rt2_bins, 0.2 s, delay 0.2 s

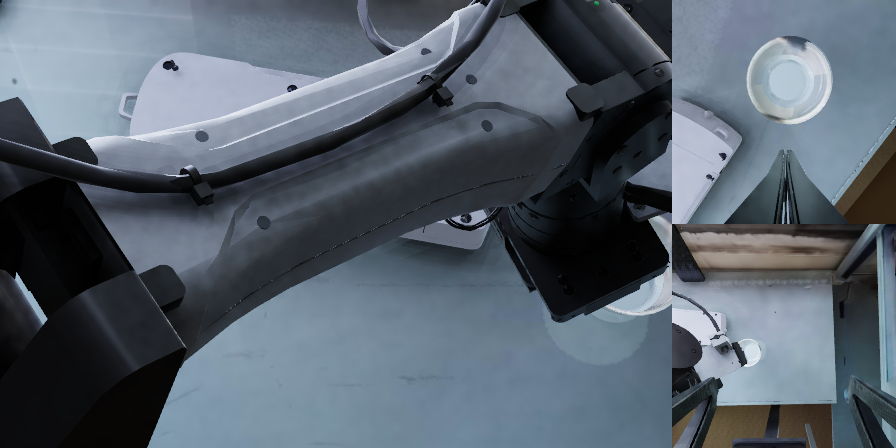R 283 -275 308, 48 0 -88, 0 -100 0, 98. L 273 -130 89, 7 -19 -98, -88 -47 2, 3. Camera 1 -1 719, 41 0 -91, 7 -100 3

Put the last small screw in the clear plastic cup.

0 128 128 128 128 128 128 0 129 124 125 127 127 124 255
